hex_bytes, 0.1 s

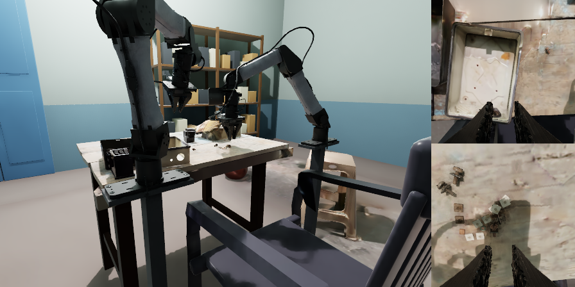R 72 196 964, 2 100 5, 87 -4 50, 21. L -138 60 795, -21 93 30, 84 1 54, 22. Camera 245, 0 23 97, 100 0 0

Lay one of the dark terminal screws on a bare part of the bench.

80880580D7F58087FDC62800800800800800800C72
